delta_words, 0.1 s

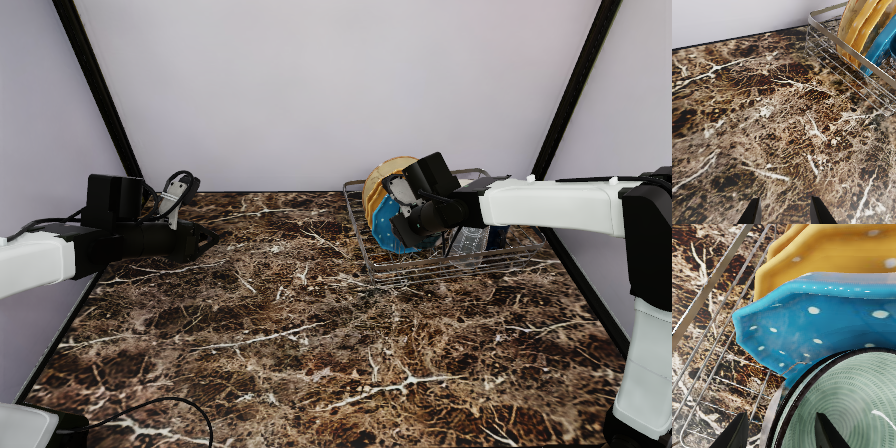R 146 529 607, -21 74 64, 84 -19 50, 42. L -242 482 524, 52 55 65, 84 -19 -51, 31. Camera 667, 0 65 76, 100 0 0

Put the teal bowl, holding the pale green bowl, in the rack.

R right 2 up 21 near 8 tipnear 2 tipright 2 open 1 L right 0 open 1
